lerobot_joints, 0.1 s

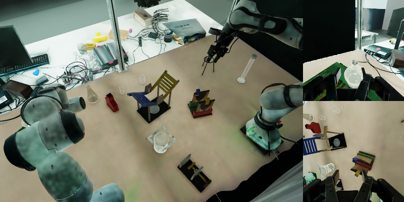R joints -19 -28 22 -134 36 103 -7, 405 -372 377, -1 42 -91, -5 -91 -42, 61. L joints 3 21 -6 -119 98 119 -137, 664 702 225, 44 83 -35, 88 -47 -1, 56. Camera -189 381 1154, 52 -29 -80, -49 -87 0
{"right_j1.pos": -19.1, "right_j2.pos": -27.8, "right_j3.pos": 21.7, "right_j4.pos": -133.9, "right_j5.pos": 36.0, "right_j6.pos": 103.1, "right_j7.pos": -7.5, "right_grip.pos": 70, "left_j1.pos": 2.9, "left_j2.pos": 20.8, "left_j3.pos": -5.6, "left_j4.pos": -119.4, "left_j5.pos": 98.3, "left_j6.pos": 119.4, "left_j7.pos": -137.0, "left_grip.pos": 64}

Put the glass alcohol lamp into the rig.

{"right_j1.pos": -19.1, "right_j2.pos": -27.8, "right_j3.pos": 21.7, "right_j4.pos": -133.9, "right_j5.pos": 36.0, "right_j6.pos": 103.1, "right_j7.pos": -7.5, "right_grip.pos": 70, "left_j1.pos": 4.3, "left_j2.pos": 25.0, "left_j3.pos": -4.6, "left_j4.pos": -115.1, "left_j5.pos": 100.7, "left_j6.pos": 121.7, "left_j7.pos": -137.4, "left_grip.pos": 63}
